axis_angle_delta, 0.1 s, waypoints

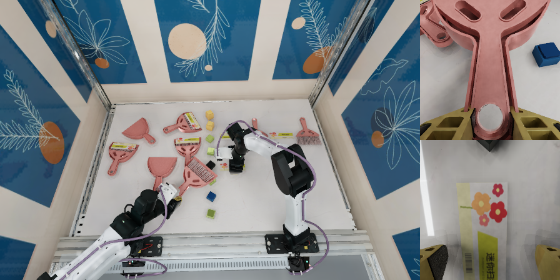R 345 -96 21, 1 21 -98, 100 -1 1, 71. L 177 147 73, 59 -58 -56, -70 -72 0, 23. Camera -140 6 974, 55 0 -84, -2 -100 -1

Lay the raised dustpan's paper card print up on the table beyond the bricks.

right position: -0.6 0.0 5.8; rotation: -0.73 0.68 0.02 1.4; gripper: 7.2
left position: 0.0 0.0 0.0; rotation: -0.25 -0.09 0.96 0.4; gripper: 0.0
